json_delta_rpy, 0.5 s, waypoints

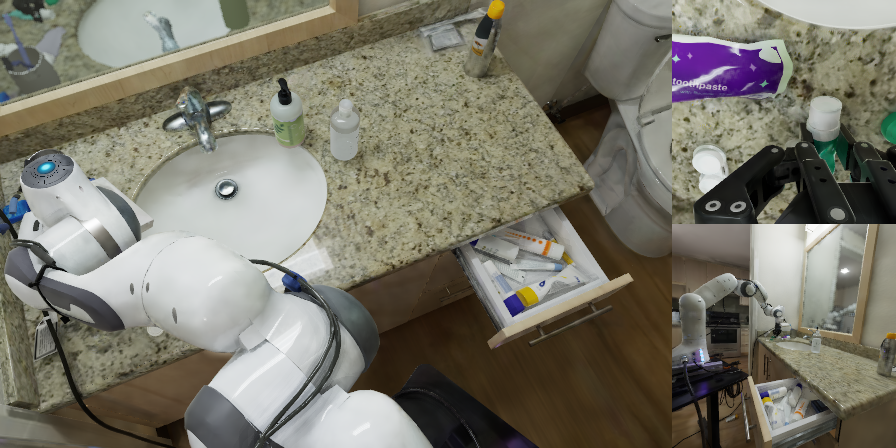R 746 2 25, 3 18 -98, -100 2 -3, 24. Camera 195 -18 979, 26 -33 -91, -78 -62 0

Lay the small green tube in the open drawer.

{"arm": {"position": {"x": -133.9, "y": -155.0, "z": 36.3}, "rotation": {"roll": 0.9, "pitch": 0.9, "yaw": -6.1}, "grip": 0.00}}
